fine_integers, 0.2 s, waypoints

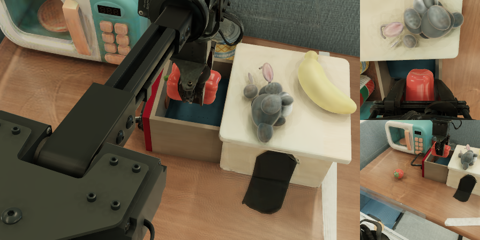R 353 -13 124, 1 0 -100, -100 -4 -1, 41. Camera 16 -90 579, 52 15 -84, 28 -96 0
35321,-1289,12398,-22614,21724,-51,4097

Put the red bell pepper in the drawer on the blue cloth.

35682,-1808,7598,-22821,21510,24,2671
